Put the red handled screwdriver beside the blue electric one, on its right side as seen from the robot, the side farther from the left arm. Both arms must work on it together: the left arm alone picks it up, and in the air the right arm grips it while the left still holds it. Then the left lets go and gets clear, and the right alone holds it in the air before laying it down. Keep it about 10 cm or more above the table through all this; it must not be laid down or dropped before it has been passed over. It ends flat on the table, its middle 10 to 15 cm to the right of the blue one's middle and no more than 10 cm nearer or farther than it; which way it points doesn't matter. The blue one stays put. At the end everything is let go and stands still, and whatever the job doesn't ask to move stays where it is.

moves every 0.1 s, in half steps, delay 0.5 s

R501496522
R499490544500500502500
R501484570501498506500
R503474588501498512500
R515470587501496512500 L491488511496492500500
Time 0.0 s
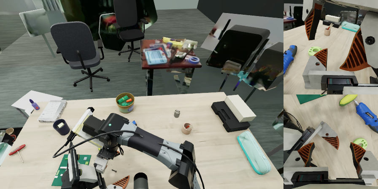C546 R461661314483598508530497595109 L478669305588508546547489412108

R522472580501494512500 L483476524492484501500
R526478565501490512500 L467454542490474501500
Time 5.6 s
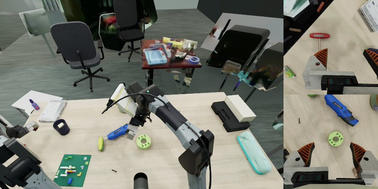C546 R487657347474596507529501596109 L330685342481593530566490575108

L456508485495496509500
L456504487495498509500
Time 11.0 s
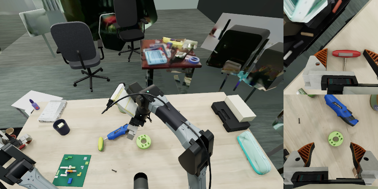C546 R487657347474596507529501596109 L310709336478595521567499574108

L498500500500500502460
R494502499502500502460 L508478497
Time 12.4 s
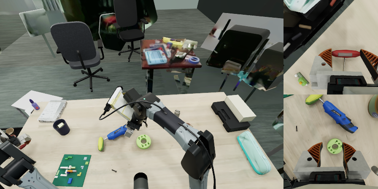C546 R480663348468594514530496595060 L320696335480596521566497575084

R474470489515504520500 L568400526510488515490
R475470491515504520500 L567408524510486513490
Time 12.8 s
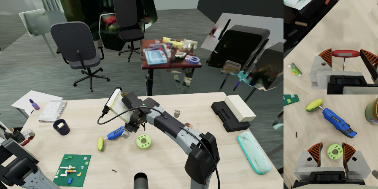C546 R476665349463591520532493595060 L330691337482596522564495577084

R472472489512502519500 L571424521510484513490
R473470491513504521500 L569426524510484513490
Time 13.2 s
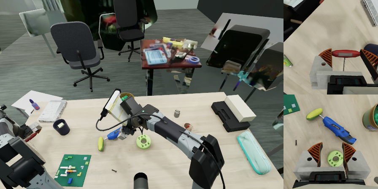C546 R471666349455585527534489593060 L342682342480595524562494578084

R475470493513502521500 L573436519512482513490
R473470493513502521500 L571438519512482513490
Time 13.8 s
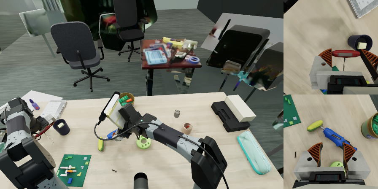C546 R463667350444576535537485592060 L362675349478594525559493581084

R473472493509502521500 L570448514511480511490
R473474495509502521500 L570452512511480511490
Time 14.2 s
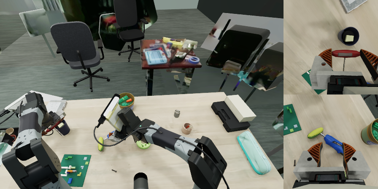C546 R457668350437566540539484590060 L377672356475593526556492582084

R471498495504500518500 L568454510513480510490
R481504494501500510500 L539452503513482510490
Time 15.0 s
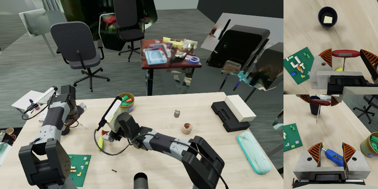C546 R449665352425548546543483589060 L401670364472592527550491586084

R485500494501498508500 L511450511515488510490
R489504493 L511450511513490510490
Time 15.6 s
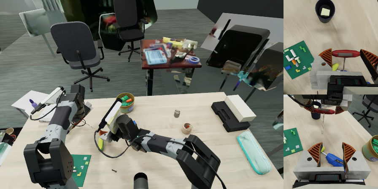C546 R446665352422542547544484588060 L409670365469591526547490588084

R491502493 L503462510511492511490
R495504491 L497466506509494509490
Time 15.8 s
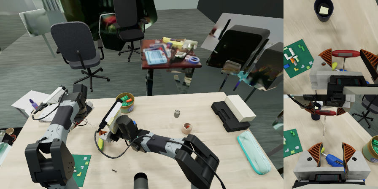C546 R446666353422542547545484588060 L411669365469591527546490588084

R495502491 L491466505509494509490
R495498491 L491466505507494509490
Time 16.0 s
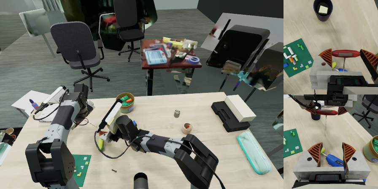C546 R445666353422541547545484588060 L412669365469591527545489588084

R495496493 L491466505507494509490
R497498494 L489466507509494509490
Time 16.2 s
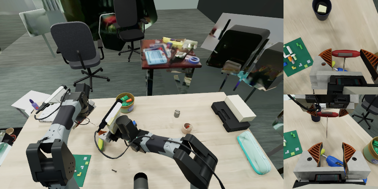C546 R445666353421540547545484588060 L413668366469591528545488589084

R498498496 L493472505507496507490
L494482501505498505490
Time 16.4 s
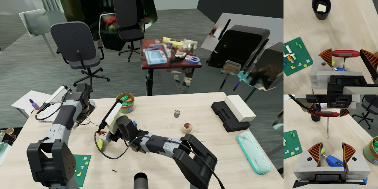C546 R445666353421540547545485588060 L414668366469591528545488589084

L498484500
L500490500
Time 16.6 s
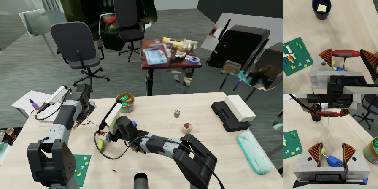C546 R444666352421540547545485588060 L414668366468591528545488589084

L502490500
L502492500
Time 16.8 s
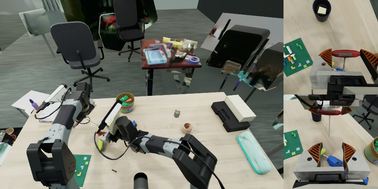C546 R444666352421540547545485588060 L413666366465589529543488589084

L502492500
L500494498
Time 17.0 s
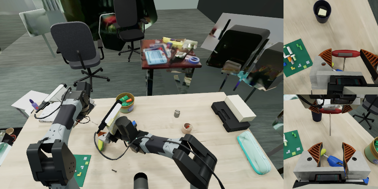C546 R444666352421540547544485588060 L412665367464589529543488589084

L500494498
L502494498
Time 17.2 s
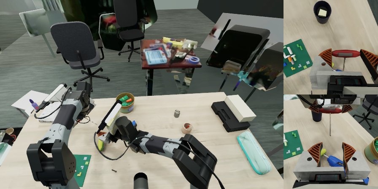C546 R444666352421540547544485588060 L412665367464589529543488589084

L502494498
L502496498
L500498500
L500500500
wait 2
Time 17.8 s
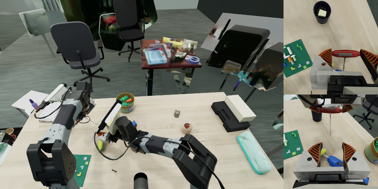C546 R444666352421540546544485588060 L412664367464588530543488589084

R481494508500500500494
R462490515500500500494
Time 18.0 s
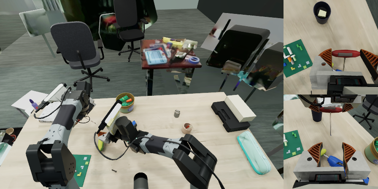C546 R444666352421540546544485588060 L412664367464588530543487589084

R444486523500502502492
R443480527500502504494
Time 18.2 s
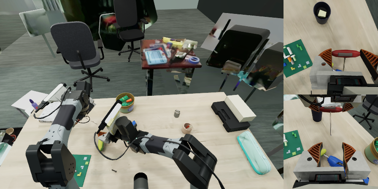C546 R444666352421540546544485588060 L412664367464588530543487589084

R457476525
R465478526502504502494
R469478526502504502494
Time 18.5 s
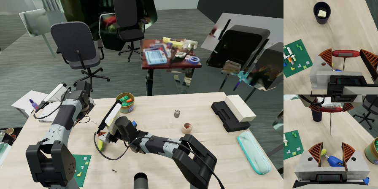C546 R443667352421540546544485589056 L412664367464588530543487589084

R471480526
R475484523
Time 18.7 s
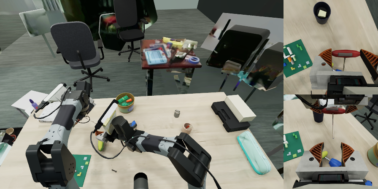C546 R437667352420540544543486589050 L412664367464588530543487589084

R477484523502506502500
R480484521502506502500
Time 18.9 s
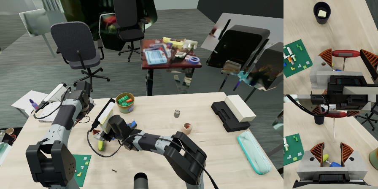C546 R435667354420540544542487590047 L412664367464588530543487589084

R480484521502504502494
R481484523504504500494
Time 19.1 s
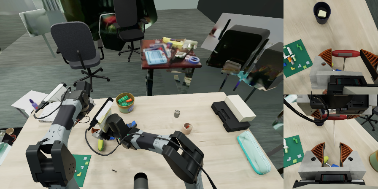C546 R433666354420540544542487590044 L412664367464588530543487589084

R482486520
R488486518504504501493
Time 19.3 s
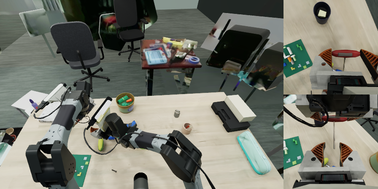C546 R431666355420540544542487590044 L412664367464588530543487589084

R492486515504504501493
R494486515
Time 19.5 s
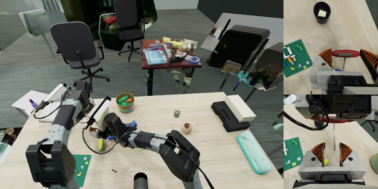C546 R430666356420540544542487590041 L412664367464588530543487589084

R494486515
R494486515
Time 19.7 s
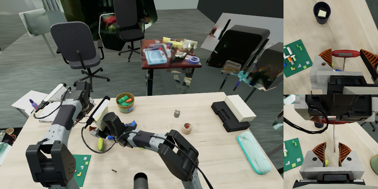C546 R429666356420540544542487590038 L412664367464588530543487589084

R496486513
R497492508502504500494
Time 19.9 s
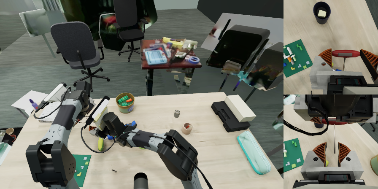C546 R429666356420540544542487590032 L412664367464588530543487589084

R499496506500502500494
hold
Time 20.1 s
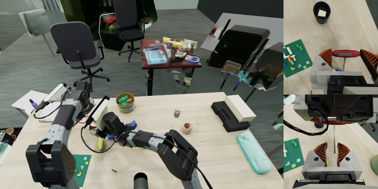C546 R429666357420540544543487589032 L412664367464588530543487589084

hold
hold
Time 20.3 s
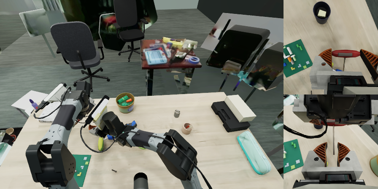C546 R428665357420539545543486589032 L412664367464588530543487589084

hold
R500498500500500500474
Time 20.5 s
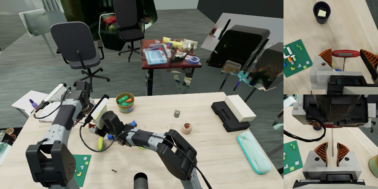C546 R428664358420539546544486588026 L412664367464588530543487589084

R500498500500500500474
R500498500500500500492
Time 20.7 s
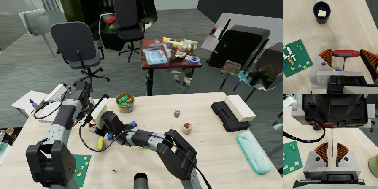C546 R428665358420539546544486588026 L412664367464588530543487589084

hold
hold
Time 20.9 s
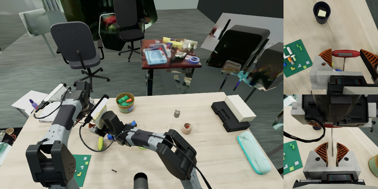C546 R428665358420539546544486589026 L412664367464588530543487589084

hold
hold
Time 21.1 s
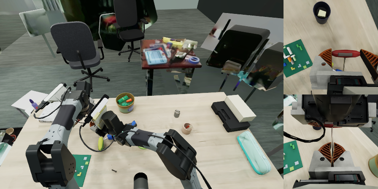C546 R428665358420539546544486589006 L412664367464588530544487589084

hold
hold
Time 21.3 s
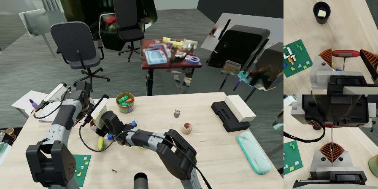C546 R428665358420539546544486589004 L412664367464588530544487589084

hold
L500502500500498500525
L500502500500498500525
L500500500500498500520
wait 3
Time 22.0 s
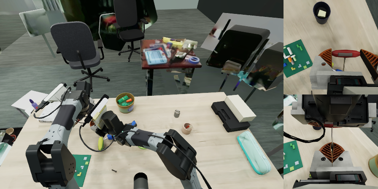C546 R428665358420540546544486589004 L412664367464588530544487589087

L496488499
L492474497
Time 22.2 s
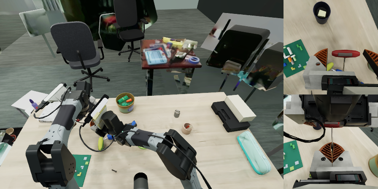C546 R428665358421540546544486589004 L412664367464588530543487589108

R514498502500502500497 L477460497
R529496507498506498497 L468456498
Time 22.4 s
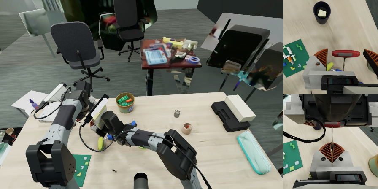C546 R428665358421540546544486589004 L412664367464588530543487589108

R556496511494512499497 L455464495
R580494514492516497497 L453474496
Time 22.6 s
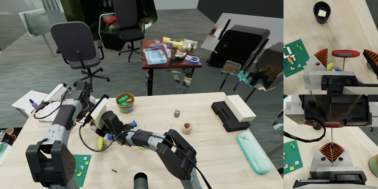C546 R428665358421540546544486589004 L412663366464588530543487589108

R603488522490520497497 L459486497496506499500
R611474531492524499497 L466492498496506499500
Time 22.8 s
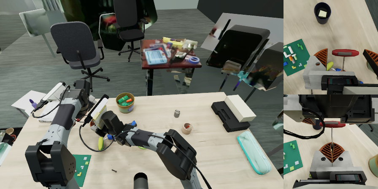C546 R428665358421540546544486589004 L412661366464588530543487589108

R611472531492524501497 L472498499496506499500
R608480525490522501497 L476500499496506499500
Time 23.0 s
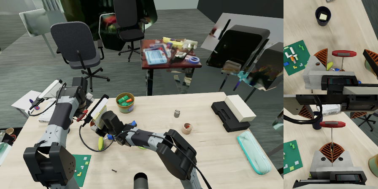C546 R428665358421540546544486588004 L410656366463588531542486590108

R607492521490522499497 L482502498496506499500
R607498521488522497497 L484504498496506499500
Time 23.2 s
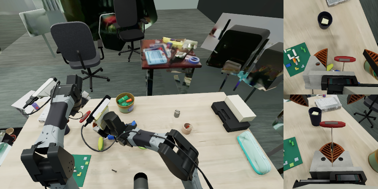C546 R433667359423544547547487588004 L406653366463588531541485590108

R605502521490522497497 L490506499496506499500
R604500524490522499497 L494506499
